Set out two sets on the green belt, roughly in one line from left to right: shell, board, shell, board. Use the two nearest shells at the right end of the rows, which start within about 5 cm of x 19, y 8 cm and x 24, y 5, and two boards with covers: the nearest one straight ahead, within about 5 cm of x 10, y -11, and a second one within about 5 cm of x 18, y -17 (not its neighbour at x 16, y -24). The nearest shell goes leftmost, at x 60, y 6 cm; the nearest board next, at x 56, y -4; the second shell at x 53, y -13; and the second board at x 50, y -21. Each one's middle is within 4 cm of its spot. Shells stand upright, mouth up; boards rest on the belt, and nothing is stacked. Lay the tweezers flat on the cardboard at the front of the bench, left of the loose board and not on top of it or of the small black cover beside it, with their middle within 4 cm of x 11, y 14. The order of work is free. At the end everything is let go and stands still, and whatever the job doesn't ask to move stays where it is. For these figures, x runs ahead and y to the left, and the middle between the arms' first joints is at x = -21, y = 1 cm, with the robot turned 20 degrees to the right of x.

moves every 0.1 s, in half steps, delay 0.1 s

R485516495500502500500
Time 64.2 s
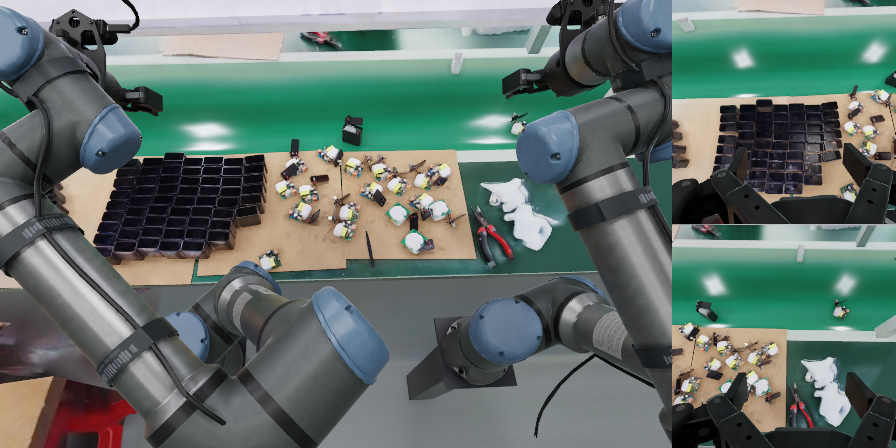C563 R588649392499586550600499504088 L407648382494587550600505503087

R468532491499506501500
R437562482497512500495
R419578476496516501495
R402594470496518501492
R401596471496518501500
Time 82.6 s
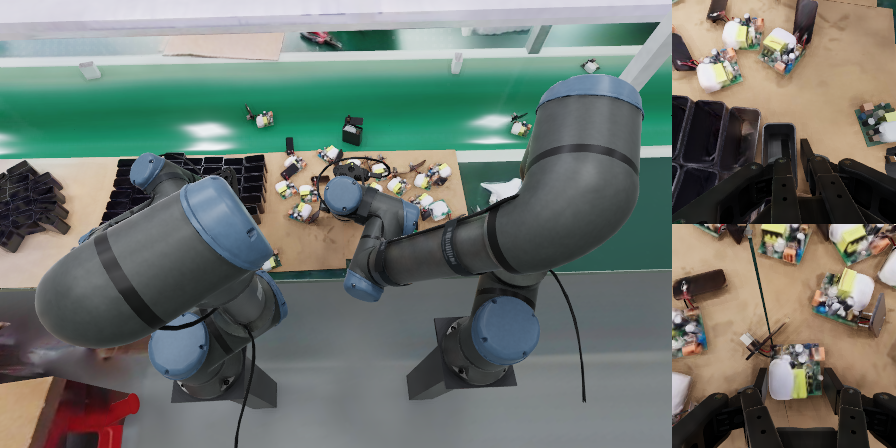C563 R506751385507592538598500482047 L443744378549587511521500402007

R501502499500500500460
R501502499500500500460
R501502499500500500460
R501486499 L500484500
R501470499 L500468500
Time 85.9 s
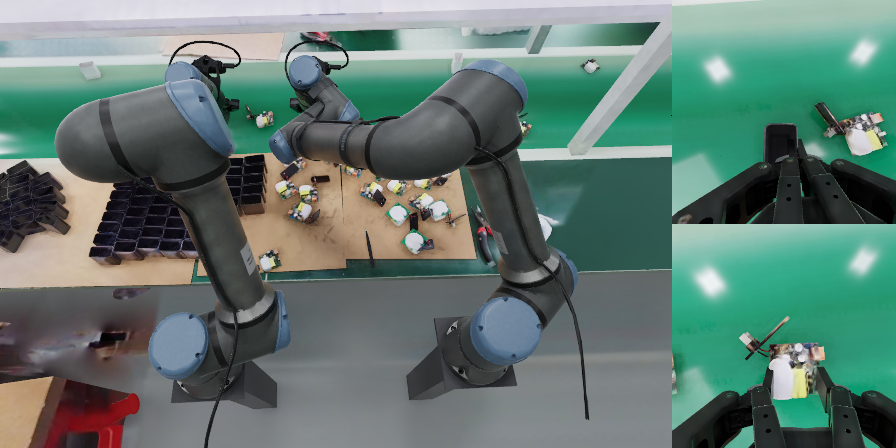C563 R483747471504591541599500489041 L416741470503586550600500493002

R502538511497502500515 L496536517500498500514
R501516507499500499515 L500518508500498500513
R500504500500500500515 L503504500500500500512
R500504500500500500509 L503504497
L501504499
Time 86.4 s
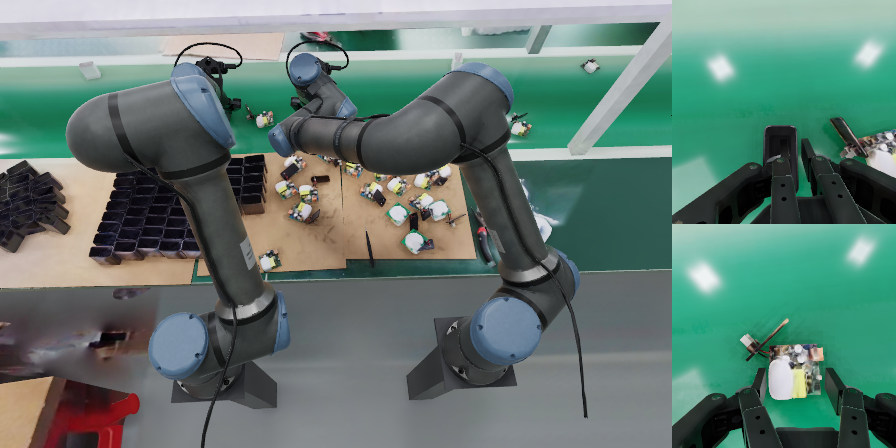C563 R484753475505592539599500487056 L415746475502586550600500495015

R500504497
hold
hold
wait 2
R499478490 L500480494
R498454480 L499458487
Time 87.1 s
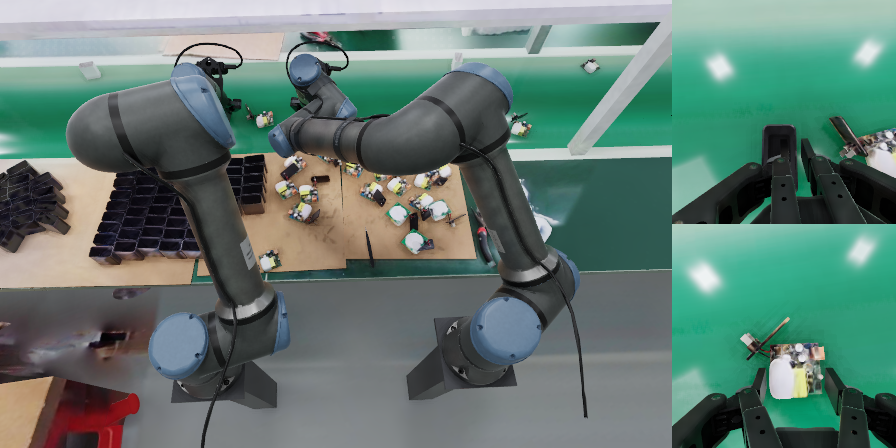C563 R483753474505592539599500487056 L416746475503587550600500495015

R518418448507500499500 L505442463
R536400427513500499500 L508442444503500500500
R561400401520500498500 L519456405506500500500
R570410398520500498500 L524466381508502500500
R586424395514498498500 L532476363506516500500
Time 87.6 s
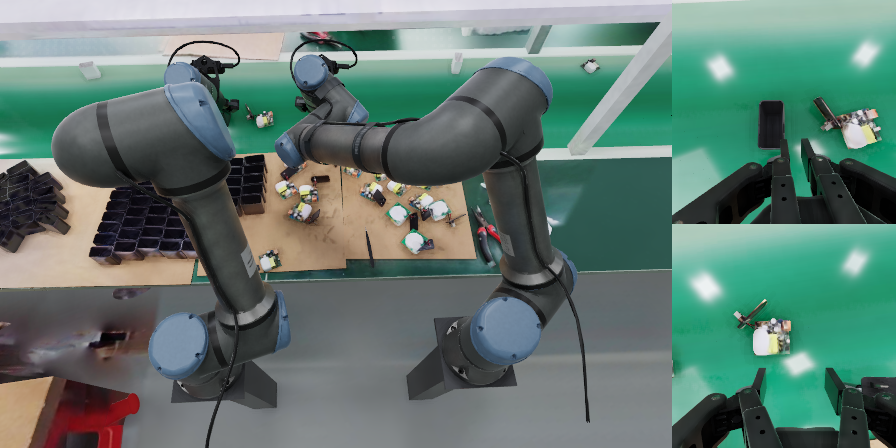C563 R491737459507589546599499487056 L418737462503586551600500495015

R591430398507498499500 L532478363506530500500
R602442399496496501506 L532482366503552500500
R605450399487494501506 L532486368501564501500
R612456400480492502510 L528488380500574503500
R614458402477494502500 L528490385500576503500
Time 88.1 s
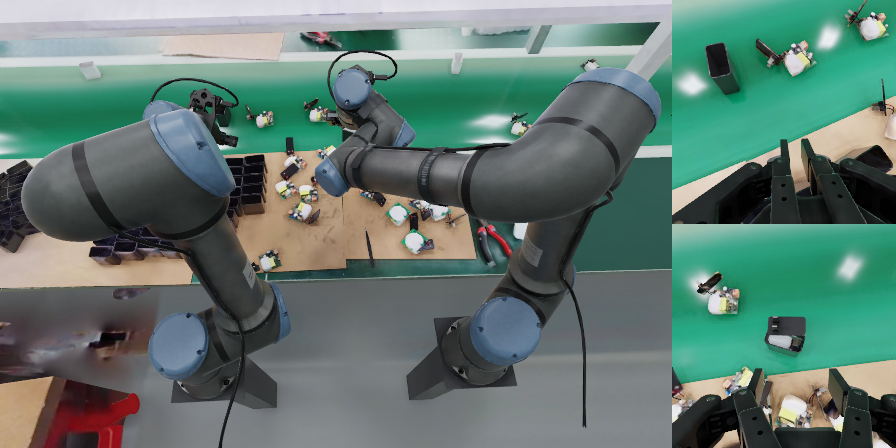C563 R513724436506589545599499490062 L425733431520585549592500462015

R615460403477494502508 L526490392500576503500
R614460402477494502500 L528490391499576501500
R615460401479492503507 L526492389497576503500
R615460401479494503500 L525492388497576503500
R614460402477494502508 L523492392500576503500
